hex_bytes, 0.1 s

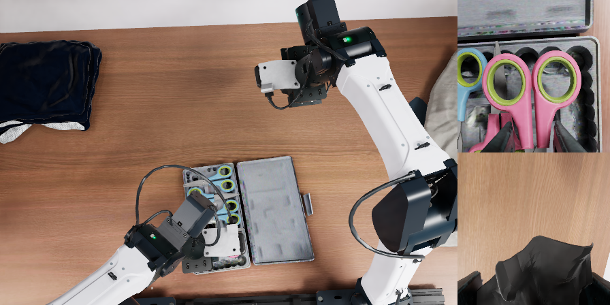R 125 690 419, -22 92 33, -15 -37 92, 68. L -33 834 105, 42 90 11, 12 6 -99, 27. Camera 896, 0 93 36, 100 0 0

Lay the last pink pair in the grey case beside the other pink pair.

800800800800800800B237EC81A8207FC7F97E9FFF
